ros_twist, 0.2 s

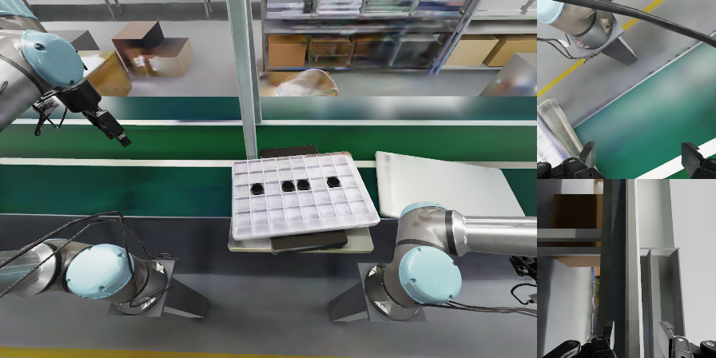R 152 -867 12, 98 22 0, 0 0 100, 49. L 322 414 323, -8 -20 -98, 55 81 -21, 87. Camera -124 -23 744, 60 2 -80, 2 -100 -1

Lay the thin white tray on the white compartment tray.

right_twist: {linear: {x: 0.058, y: 0.014, z: -0.001}, angular: {x: 0.00, y: 0.00, z: 0.00}}
right_gripper: {position: 0.048}
left_twist: {linear: {x: -0.022, y: -0.011, z: -0.016}, angular: {x: -0.15, y: 0.18, z: -0.19}}
left_gripper: {position: 0.087}
